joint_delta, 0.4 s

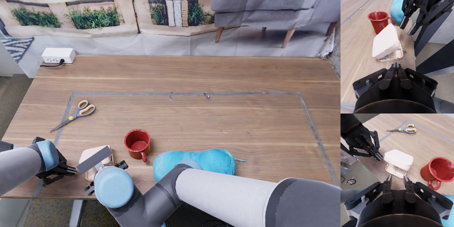R joints -137 -67 122 -177 -92 2, 355 256 88, 41 33 -85, 65 -76 1, 36. L joints -157 -71 126 -129 -130 113, 384 390 44, 6 -67 -74, -100 -10 1, 2. Camera 91 47 795, 58 0 -81, 1 -100 0

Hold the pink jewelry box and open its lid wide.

R540526476485419620495 L506483530460491467499
